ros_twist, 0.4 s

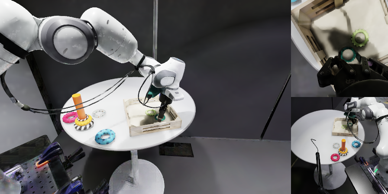R 709 -52 19, -11 17 -98, 85 53 0, 64. Camera 183 -488 530, 60 64 -49, 72 -69 -1

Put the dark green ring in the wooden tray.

twist: {linear: {x: -0.009, y: 0.006, z: 0.048}, angular: {x: 0.02, y: 0.02, z: -0.01}}
gripper: {position: 0.080}
